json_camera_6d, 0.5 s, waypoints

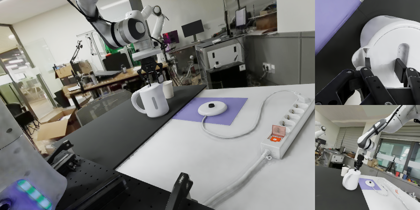R -17 -117 885, 28 89 35, -96 29 5, 42. Camera 382, -28 -89 -35
{"arm": {"position": [-0.017, -0.117, 0.885], "rotation": [0.058, 0.351, -0.935, -0.957, 0.286, 0.048], "gripper": 0.042}}

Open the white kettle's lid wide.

{"arm": {"position": [-0.028, -0.126, 0.879], "rotation": [0.054, 0.350, -0.935, -0.861, 0.491, 0.134], "gripper": 0.002}}
